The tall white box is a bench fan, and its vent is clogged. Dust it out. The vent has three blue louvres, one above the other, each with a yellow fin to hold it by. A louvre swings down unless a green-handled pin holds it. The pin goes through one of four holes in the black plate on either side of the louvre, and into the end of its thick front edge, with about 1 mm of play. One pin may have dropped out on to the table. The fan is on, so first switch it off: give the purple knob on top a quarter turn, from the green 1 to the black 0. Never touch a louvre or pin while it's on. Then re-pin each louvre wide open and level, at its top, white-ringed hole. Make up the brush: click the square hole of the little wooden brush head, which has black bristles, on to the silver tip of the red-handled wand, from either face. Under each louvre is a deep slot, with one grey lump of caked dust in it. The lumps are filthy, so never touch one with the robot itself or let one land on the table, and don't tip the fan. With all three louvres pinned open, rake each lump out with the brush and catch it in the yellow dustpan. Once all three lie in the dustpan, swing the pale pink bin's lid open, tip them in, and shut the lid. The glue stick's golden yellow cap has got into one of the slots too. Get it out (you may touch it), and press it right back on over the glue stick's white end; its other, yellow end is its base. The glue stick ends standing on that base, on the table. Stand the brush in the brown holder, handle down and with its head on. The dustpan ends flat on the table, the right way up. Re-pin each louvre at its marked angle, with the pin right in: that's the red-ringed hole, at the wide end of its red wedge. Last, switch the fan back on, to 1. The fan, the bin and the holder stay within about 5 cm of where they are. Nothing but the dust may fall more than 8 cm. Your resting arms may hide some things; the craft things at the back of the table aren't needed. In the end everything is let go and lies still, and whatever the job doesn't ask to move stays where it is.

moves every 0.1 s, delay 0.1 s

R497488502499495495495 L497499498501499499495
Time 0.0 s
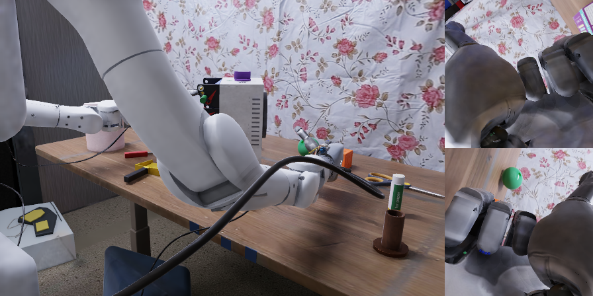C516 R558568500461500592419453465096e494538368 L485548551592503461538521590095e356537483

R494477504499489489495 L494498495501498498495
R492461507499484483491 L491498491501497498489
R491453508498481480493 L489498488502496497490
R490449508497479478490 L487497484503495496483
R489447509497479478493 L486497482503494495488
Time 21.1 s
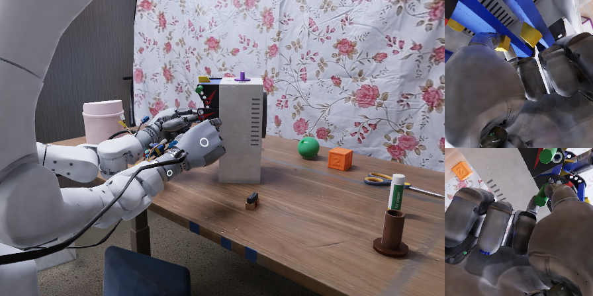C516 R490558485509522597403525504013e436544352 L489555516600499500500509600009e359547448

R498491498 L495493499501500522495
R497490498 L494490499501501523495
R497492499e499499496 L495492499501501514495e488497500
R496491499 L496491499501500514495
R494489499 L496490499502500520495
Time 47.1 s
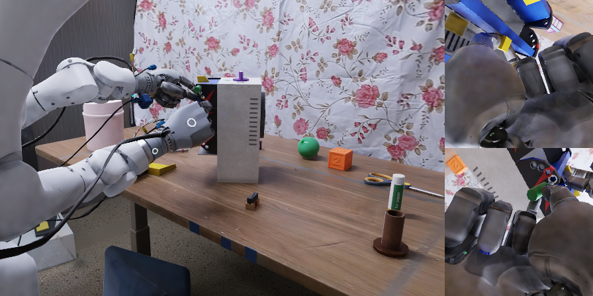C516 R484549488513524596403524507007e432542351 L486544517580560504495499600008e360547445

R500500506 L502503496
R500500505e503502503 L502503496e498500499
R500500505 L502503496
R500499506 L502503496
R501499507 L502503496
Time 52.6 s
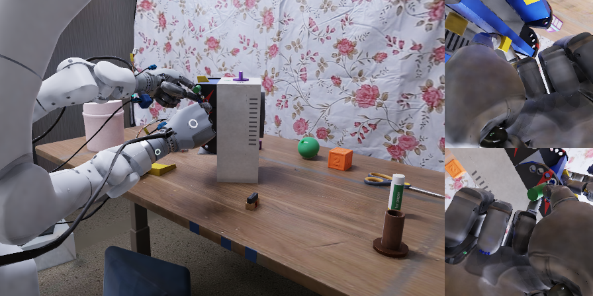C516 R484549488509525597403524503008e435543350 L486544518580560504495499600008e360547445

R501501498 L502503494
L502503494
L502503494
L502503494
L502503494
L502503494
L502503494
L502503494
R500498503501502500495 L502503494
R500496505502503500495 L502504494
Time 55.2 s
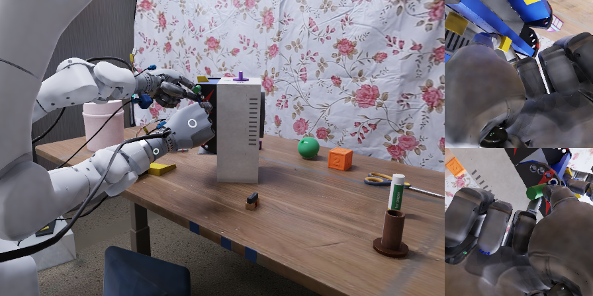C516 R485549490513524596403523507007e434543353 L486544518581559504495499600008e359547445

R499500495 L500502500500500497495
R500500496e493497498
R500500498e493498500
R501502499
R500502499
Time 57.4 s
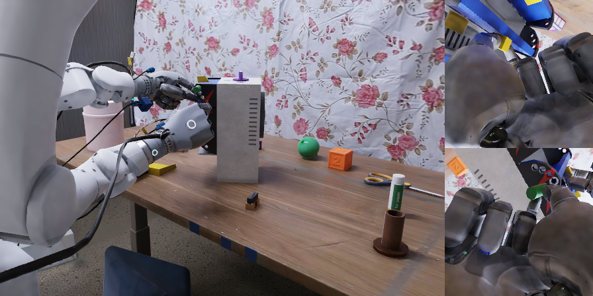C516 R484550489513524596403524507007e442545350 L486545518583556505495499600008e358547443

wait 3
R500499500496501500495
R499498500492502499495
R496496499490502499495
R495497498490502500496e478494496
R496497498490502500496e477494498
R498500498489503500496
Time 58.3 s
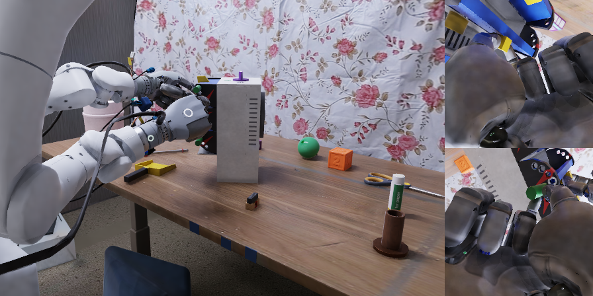C516 R484548489516537591404527506007e438543349 L486545518583556505495499600008e358547443

R499500499494502500496e498500500 Le500500500
R497498500495501501496
R499499500496500500496e506502501 Le500500500
R498496501494501500496
R499498501495501499496e506503504 Le500500500
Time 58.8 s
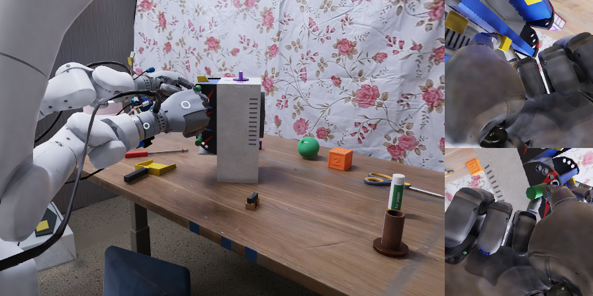C516 R483548488519548585404528506007e436543350 L486544518583556505495499600008e358547443

R497495502496501500496
R499498502497500499496e507503504 Le500500500
R498497502496501500496
R499499501496501500496
R498497502
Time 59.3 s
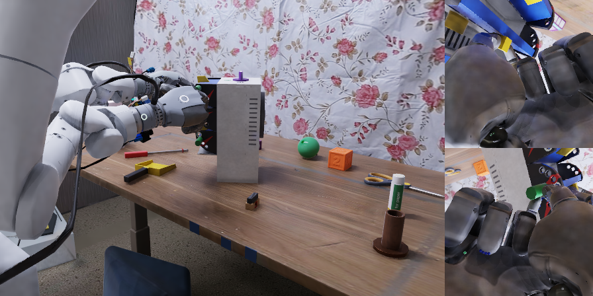C516 R483548488521555581405529505007e438544351 L486544518583556505495499600008e358547443

hold
hold
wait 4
R500500503
R500499505
R500500507
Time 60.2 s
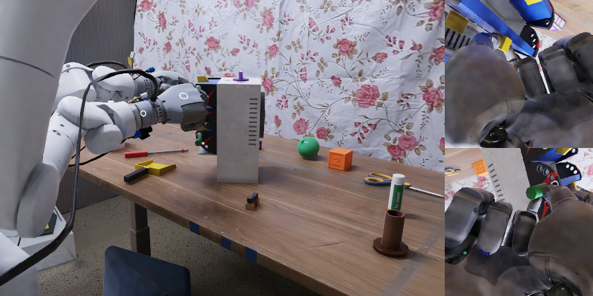C516 R483547489521555581404529505007e437544353 L486544518583556505495499600008e358547443

R500501508
R500502505
R500501505
R500501507
R500501505
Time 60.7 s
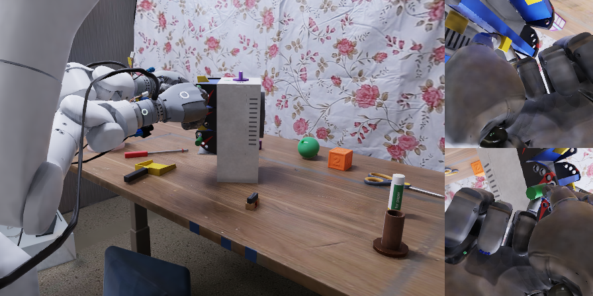C516 R483547492521556580404529505007e437545356 L486544518583556505495499600008e358547443

R500501505
R500501507
R500500505
R500500505
R500501507
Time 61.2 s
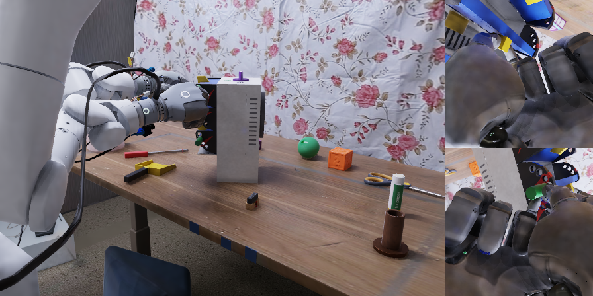C516 R483547495521556580404529505007e438545358 L486544518583556505495499600008e358547443

R500501505
R500501505
R500501506
R500501505
R500501502
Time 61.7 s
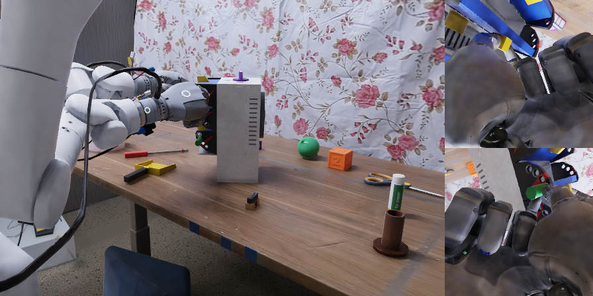C516 R484547497521555580404529505007e438546361 L486544518583556505495499600008e358547443

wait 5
R500500500
hold
hold
hold
R500500500500500500524 L500502500499500500522
R500500500500500500524 L500502500499500500522
R500500500500500500516 L500502500499500501515
L498503501
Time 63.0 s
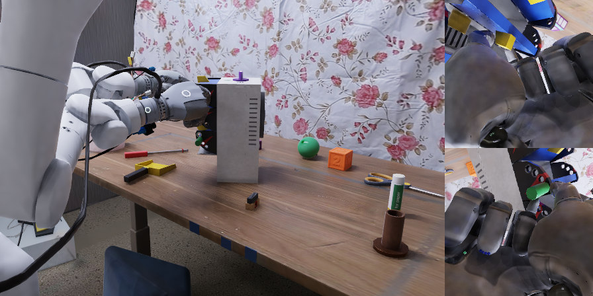C516 R484547497521555580404529505025e438546361 L486544517583556504496500600024e358547443

L498503501
L498504502
L497504502
R499500494503500500500 L495504502
R499500487505499500500 L493503502
R500503476508500501500 L492503503
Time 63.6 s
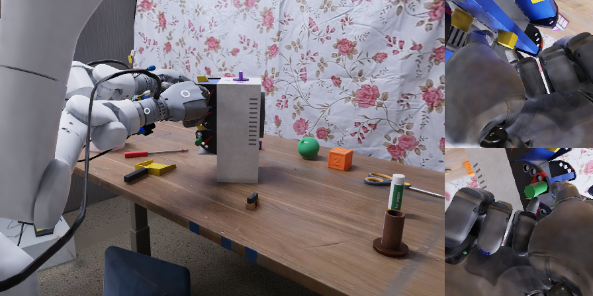C516 R483546497520553582404529505026e438545360 L487543517583555503496500600025e359547443

R501503470511500501500 L491504503
R502515475511500505500 L491504503
R504525482510500510500 L491504503
R504532488508500512500 L481504504500500499500
R504533491507500512500 L471505505500500497500
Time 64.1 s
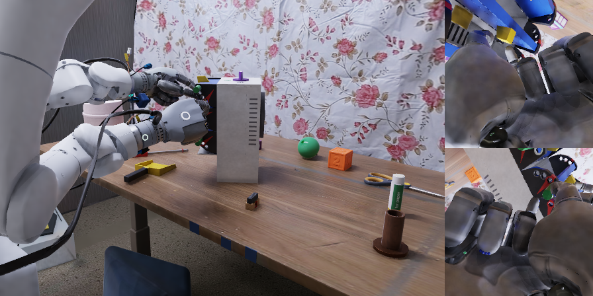C516 R483552487514537592402516509026e437543349 L484541517584555503497500600025e356546442

R504531494507500511500e487497500 L471524507500502490500
R504518496503500506500e483496502 L479527507499502489500
R504520495503501507500 L477545511498502489500
R503512496503501505500 L483533509499501490500
R503515496502501504500 L486544510499501489500
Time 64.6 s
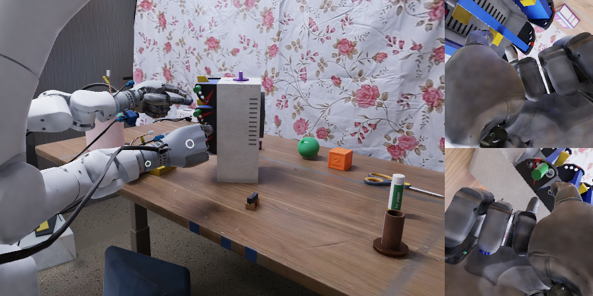C516 R483562486508530595400500508026e434542349 L476548518594534497503500600025e345543438

R503513497504500506500e489498504 L495544507499504482500
R503514497503500505500e487497504 L498546508499504486500
R504512496501501504500 L501536507499502491500
R502508497 L502518504500501496500
R501503498 L500511503
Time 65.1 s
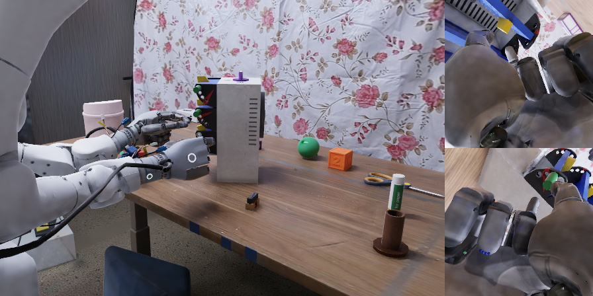C516 R484567485506526597401492508026e431542351 L475562519599510491509500600025e350545444

R501501498 L499505503
R501501498 L498506503
L498506502
L498505502
L498505502
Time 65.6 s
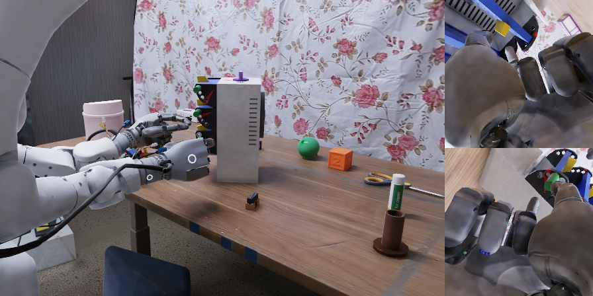C516 R484568485506526596401491508026e431542351 L475563520599509491509500600025e352546445

L498505502
L498505502
L498505502
L499504502
L499503501
L499502501
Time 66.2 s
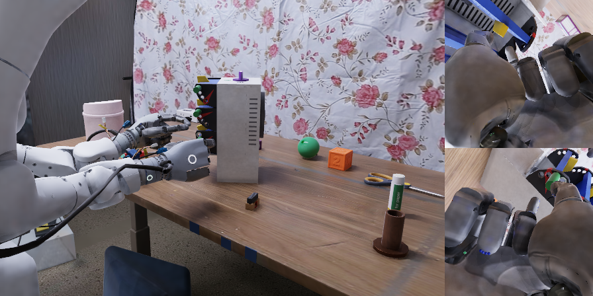C516 R484568485506526596401491508026e431542350 L475563520599510491509500600025e352546446

L499502501
L499502501
L499502501
L499502501
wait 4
Re506502499 Le499500499
R501500513 L512500502500499500500
R500499514e510506510 L512500502e510503501
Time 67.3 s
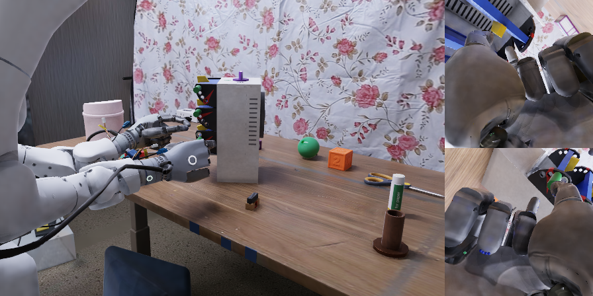C516 R485569485506526596401491509026e432542351 L475564520599511492508500600025e352546446

R501497521 L521498502499499499500
R501499515e511506511 L515499501e512503502
R501498518 L518497498
R499499511e510504509 L511498498e508502502
R500499515 L516498497
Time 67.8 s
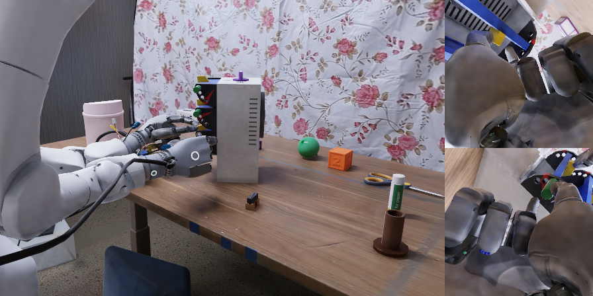C516 R486568492506526596401491509026e435544356 L482565521599511494506501600025e357547447

R499500511 L512499499
R500499507 L508498498
R499500502500500500473 L503498499500500500474
R499500501500500500473 L502499499500500500474
R499500501500500500490 L502498499500500499494
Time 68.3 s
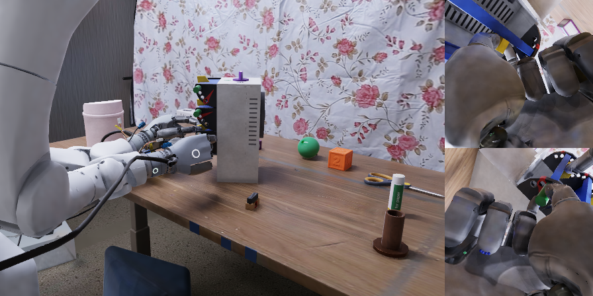C516 R486568495506526596401491509013e437545359 L485565521599511493507501600009e360547447

R499500501500500500490 L501499499500500499494
R499500501500500500490 L501499499500500500494
L502499499
L502498499
L501499499
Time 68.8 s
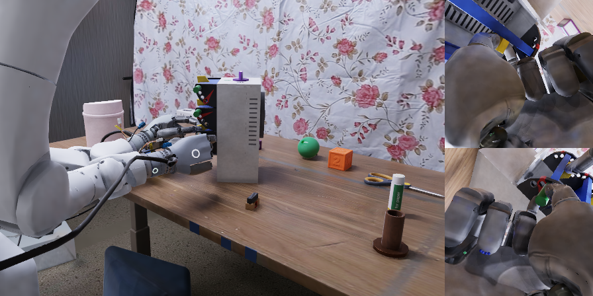C516 R486568495506526596401491509013e437545358 L485565521599511494506500600009e360547447

L501499499
L502499499
L502499499
L501499499
L501499499
L502499499
L502499499
L501499499
L501499499
L502499499
L502499499
L501499499
L501499499
L502499499
L502499499
L501499499
L501499499
L502499499
L502499499
L501499499
L501499499
L502499499
R499500490 L502498499
R498500479 L501498499500502501494
R498501475 L501498499
R498501477e482491482 L501498498500502502494
R499499485e479491489 L502495498501501508494
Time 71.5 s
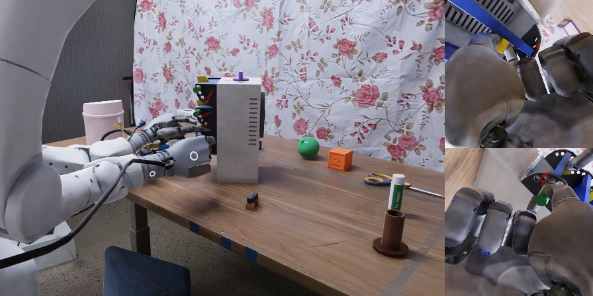C516 R484567489506525597401491508013e436544354 L485564521599512492508500600009e358547447

R502498490 L502493498501501513494
R506495493 L502491498501501517494
R504493495 L502490497501501519494
R503495495 L502491497501501515494
R503496495 L502493497500500511494
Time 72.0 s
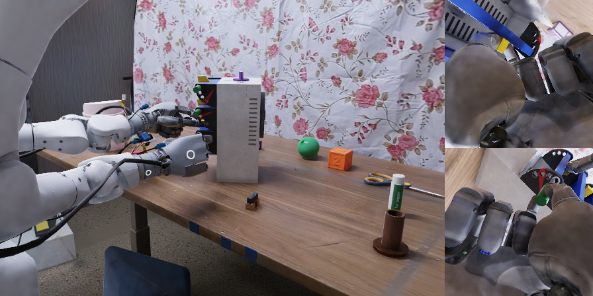C516 R483566486505526597401490508013e431542351 L485561522592538492508500600009e352546445

R503498496 L502496497500500505494
R503499497 L501497497
R503500497 L501499497
R503500497 L501499497
R503500498 L501499497
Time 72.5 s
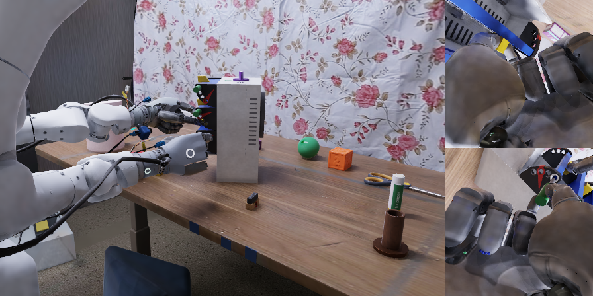C516 R483565486505526597401490508013e430541350 L486560522589544493508500600009e352546445

R503500499 L501499497
R502500499 L501499497
R502500499 L501499497
R502500499 L501499497
L501499497
L501499497
L501499497
L501499497
L501499497
Re506502499 L501499497e499500500
R500499504501502500490 L500500499500500498494
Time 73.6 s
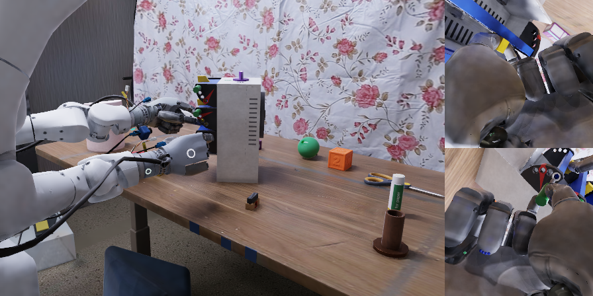C516 R484565485506526596401491509013e430542350 L486560522589544493508500600009e352546445

R499497506e507504506 Le500500499
R497497510502502500490 L500502500499500497494
R498498507
R497499505
R499499502
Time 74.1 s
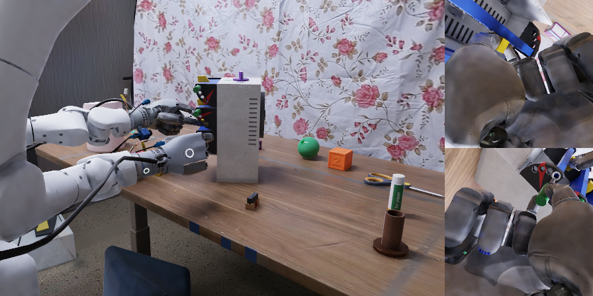C516 R484565487510524597401491512013e432543353 L485561522591541493508500600009e352546445

R499499502
R499499502
R499499502
R499499502
R499500502
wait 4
Re505501499 Le500500500
R499500503
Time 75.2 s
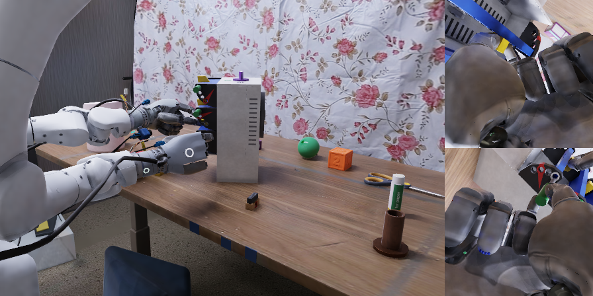C516 R484564487509524597401491512013e433543353 L485561522591541493508500600009e352546445

R500499503e504502502 Le500500500
R500500504
R500501505
R501501507
R501500507
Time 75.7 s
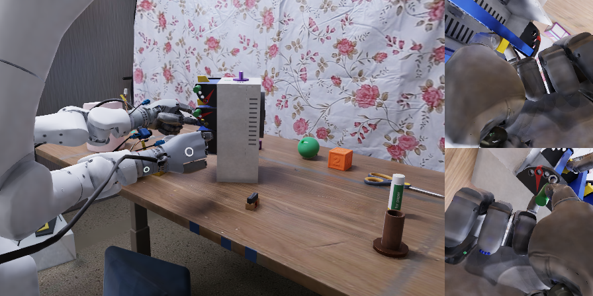C516 R484564489509524597401491512013e434544355 L485561522591541493508501600009e352546445

R501499506
R500499503e506502503 Le500500500
R500499504
R500499507
R500499506
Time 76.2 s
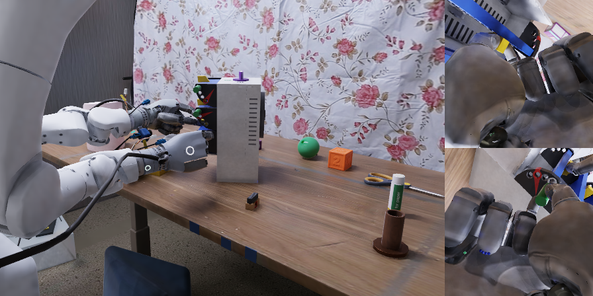C516 R484565492510524597401491512013e436545357 L485561522591541493508501600009e352546445

R500499506
R500499504e506502504 Le500500500
R500499506
R500499505
R500499506
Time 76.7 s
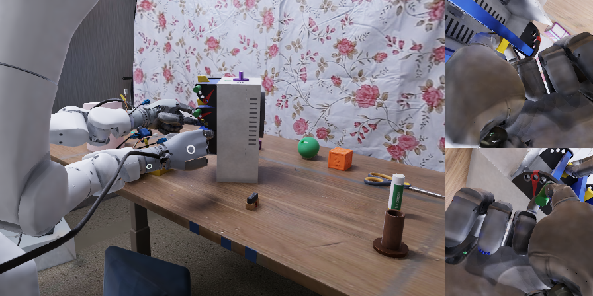C516 R484565494510524597401491512013e437545359 L485561522591541493508501600009e352546445

R500499507
R500499505
R500500500
hold
hold
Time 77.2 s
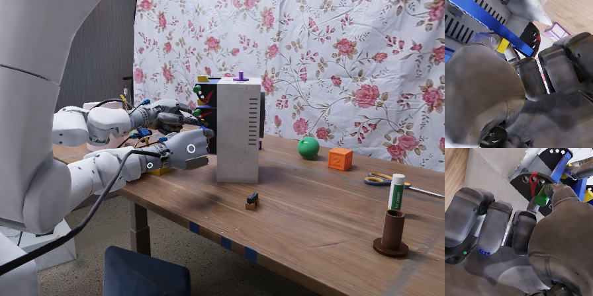C516 R484565496510524597401491512013e437546361 L485561522591541493508501600009e352546445

hold
R500500500500500500518 L500500500500500500521
R500500500500500500518 L500500500500500500521
R500500500500500500513 L500500500500500500514
hold
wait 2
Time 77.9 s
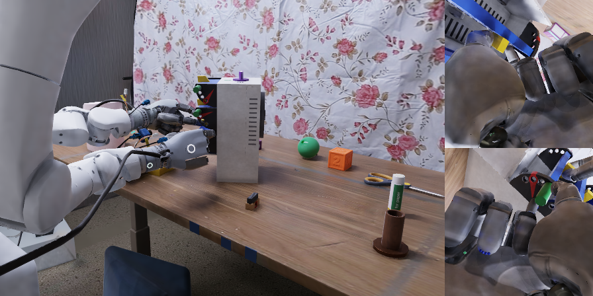C516 R484565496510524597401491512026e438545359 L485561522591541493507501600024e351545445

hold
R499501484 L491497500
R498501468499499499500 L482495501
R508510462491491494509e503489452 L469500509500498503500
R518516464485483488509e522488445 L462506515500496506500
R531516466482482486512 L460513521499493509506
R531514472481481485508 L462517524499491510506
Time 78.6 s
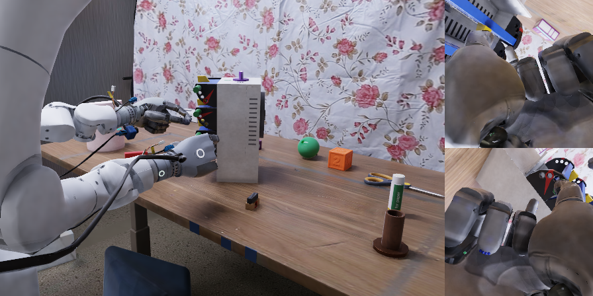C516 R487569483496537593400501495035e443542343 L474562526589546496504502600026e344543443

R530509478482481486512 L463517525499491511506
R530510480482481486509 L464517525499491511500
R530508481482481486512 L464516525499491511505
R530507483481481485508 L464516524499491511500
R530504485481481485508 L464516525499491511500
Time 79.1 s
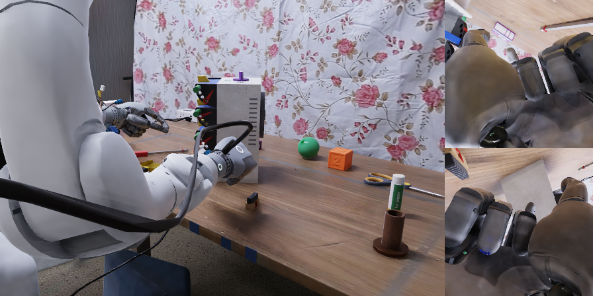C516 R499577472478569569411515457053e470532327 L456571538578562508487503599034e340541442

R529503486481481486506 L464516525499491511500
R530502485481481486500 L464515525499491511500
R529502485481482485500 L465513524499491511500
R529502486481483486500 L471510522499493509500
R527502486482484487500 L476509519500494508500
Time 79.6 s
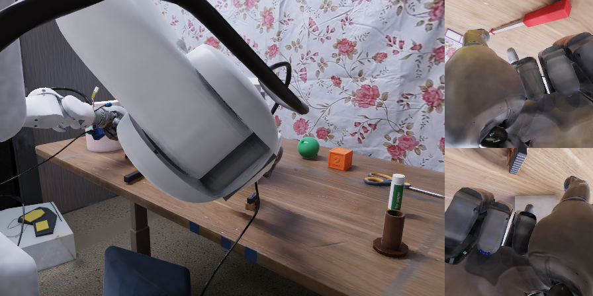C516 R510581464478592532435511425059e494517326 L438580550562576518471502596034e339541444

R522499491487489490500 L481507515500495506500
R516499494491493493500 L487505510499497504500
R506501497496496497500 L494501505
R504500500 L497499503
hold
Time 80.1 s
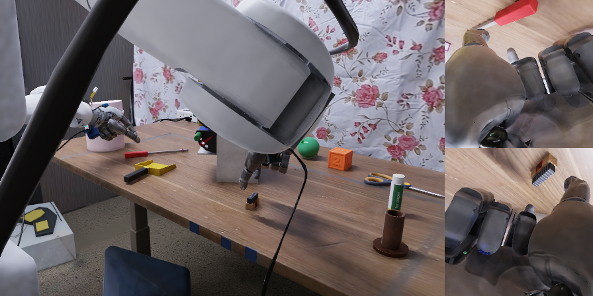C516 R518582460487598512448503415059e505509330 L431583555555581520466500594034e339541446

hold
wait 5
R502511500 L502511504500497500500
R505522500500501500500 L505522507500494500500
R503528500 L509529504500494499500
R501527501 L510529503500495499500
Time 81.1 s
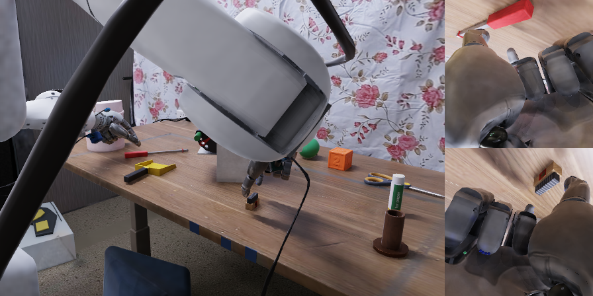C516 R519587460487598512447504415059e504511332 L431587558554581524461499592035e343543446

R499523502 L509524502
R499519502 L509519501
R499510502 L506510501
R499503501 L504505499
R498502499499501500460 L503501499499500500465
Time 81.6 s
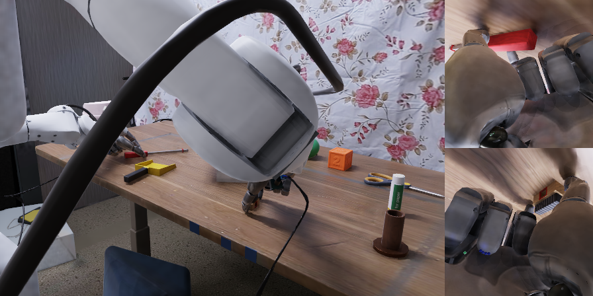C516 R520595461487598513447504415060e503516334 L434596559553581526457499590035e349545446

R498502499499501500460 L503501498499501500465
R498502499499500500464 L501502498499500500489
R497502499500500501464 L501502498500500500489
R497502499500500501464 L501502498500500500489
R498502499 L501502498
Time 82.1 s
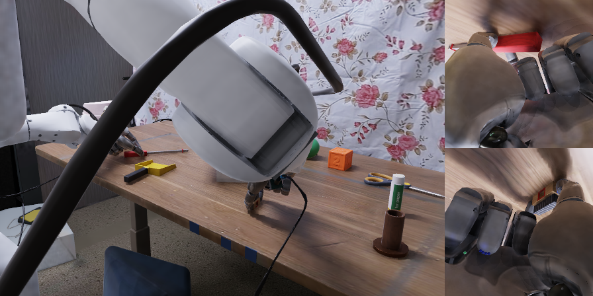C516 R520595461488598513447504416039e503516334 L434596559553581526458499591014e349545447

R498502499 L501502498
R498502499 L501502498
R498502499 L501501498
R498502499 L501501498
R498502498 L501501498
R498502498 L501501498
R499502498
R499502498
R499502498
R499502498
R499502498
R499502499
R499502499
R499484499 L500489500
R499467499500500502490 L500477500
R499452505504502512490 L500467487502504496490
R499449509507505523490 L501463473503507492490
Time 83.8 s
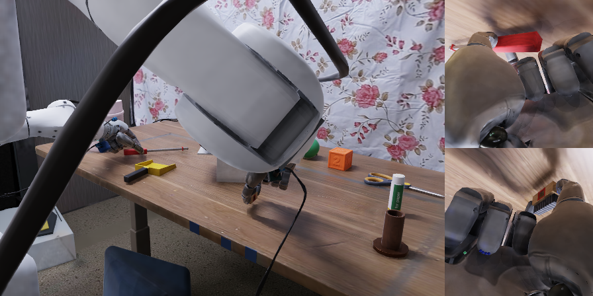C516 R517588460481597513446500416039e503514333 L435591557554580524459501591014e347544445

R501455508508506527490 L497475459502509490490
R503460507509506527490 L497481454503510488490
R502463506510505527490 L495486452503511488490
R502465505510505528490 L495487452502510489490
R502466505511505528490 L496486452502510489490
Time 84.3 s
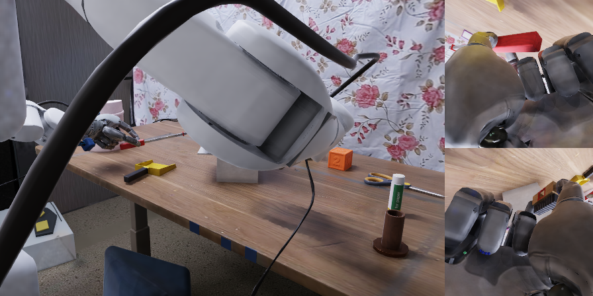C516 R514568463437572529443483420039e503514333 L437580535573566515476504597014e332536431

R502465506512504527490 L498485451502511489490
R501466505513503527490 L499486452502511489490
R500468504513503528490 L500487453502511489490
R498470504513502528490 L505487453502512488490
R497471504514502527490 L509487452501512487490
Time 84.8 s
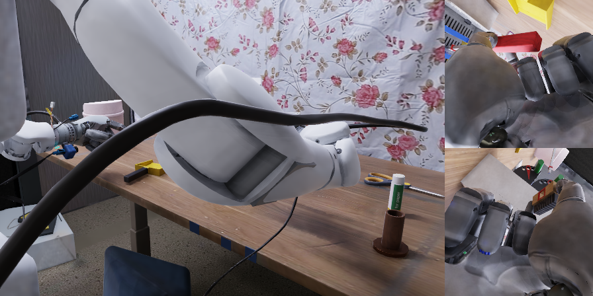C516 R513551464414524544450472418039e497523336 L438572510588548501497505600014e322526423

R497471504515501527490 L516486455500511488490
R495473504515501528490 L523485458500510489490
R495474505516500527490 L532484463499507490490
R493474504516500527490 L538483467498506490490
R492476505516500527490 L543481472498504490490
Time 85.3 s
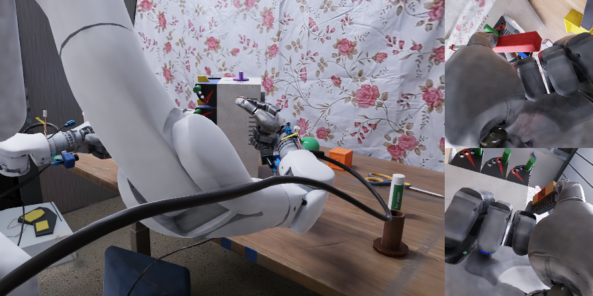C516 R511537465417467544463474411039e487535343 L448566488594530485514505599014e322526422

R490476505517499527490 L545481476498503491490
R487479506517498526490 L542483481497502492490
R486481506516498524490 L539485484498502492490
R488486505512499518490 L529489489499502494490e517513505
R491490504508499512490 L520491493500501496490
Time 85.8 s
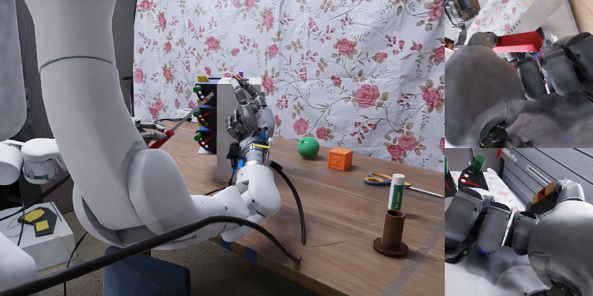C516 R507526467441424528473486405039e473544352 L468559476596517479520508598014e332533421

R496493502504499506490 L510494499
R499495502 L504496501
R501496501 L501497503
R501496501 L500498502
R501496501 L500497502
R501497501 L500497502
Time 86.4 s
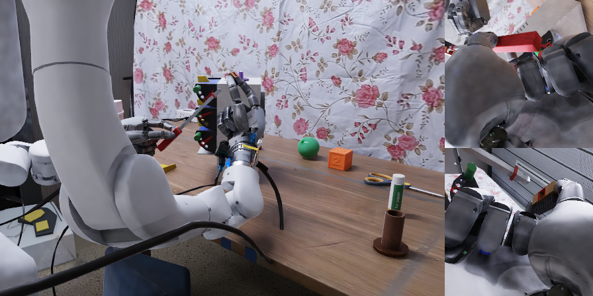C516 R505525467447418523475488404039e468545355 L471558475597515478520509598014e335535421

R501497500 L500497502
R501498500 L500497502
R501498500 L500497502
L500498502
L500498502
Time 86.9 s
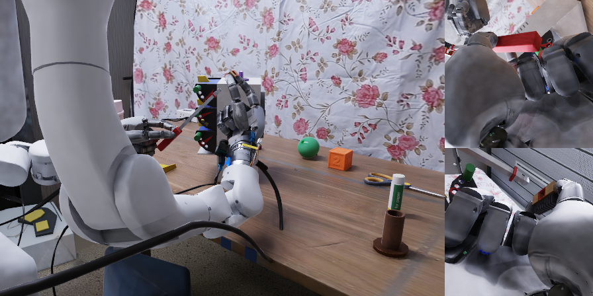C516 R505525468447418523475489404039e468545355 L471557475597514479520508598014e335535421

L500499502
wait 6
L505495500
L510491501500499500490
L512488500
L512489498500499498490
